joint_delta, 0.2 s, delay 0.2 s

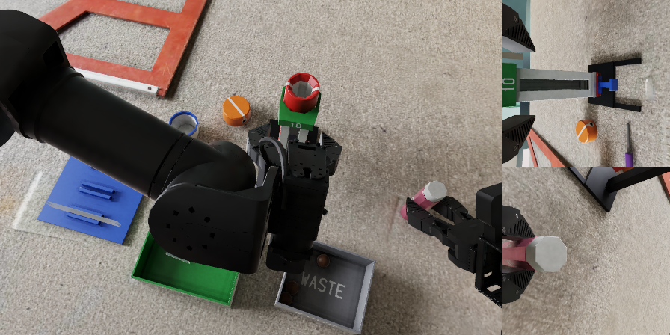R joints 8 -34 -9 -132 -21 67 29, 470 -259 61, 61 38 -69, 53 -85 0, 33. L joints -103 24 -106 -125 -49 20 -94, 461 2 224, 77 5 -63, -6 100 0, 79. Camera 157 -5 761, 40 10 -91, 25 -97 0

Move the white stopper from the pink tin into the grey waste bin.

R481499485469486548501486 L514492486480477529484499
